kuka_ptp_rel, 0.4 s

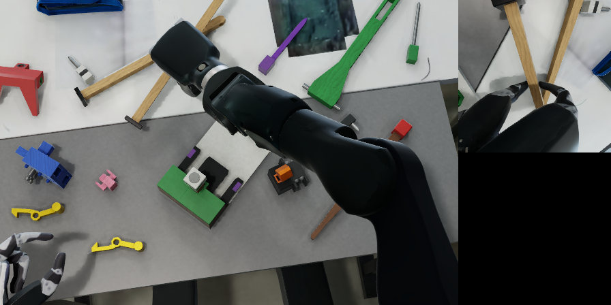R joints -88 -6 119 47 26 10 -13, 607 78 54, 28 10 -96, 76 58 28, 14, tips 20 95 171, 20 131 188, 2 93 123, -16 98 125, -34 101 121. L joints 15 28 12 -23 -2 -13 -8, 319 249 158, 46 -88 -7, 76 36 54, 23, tips 12 92 169, 14 137 180, 20 94 118, 37 92 111, 53 94 119. Camera 182 26 1018, 27 -3 -96, -11 -99 0

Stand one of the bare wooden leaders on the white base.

R: PTP_REL {A1 1.14, A2 -3.71, A3 3.30, A4 -5.69, A5 -6.20, A6 0.41, A7 -17.86}
R: GRIP(0.0)
L: GRIP(26.5)
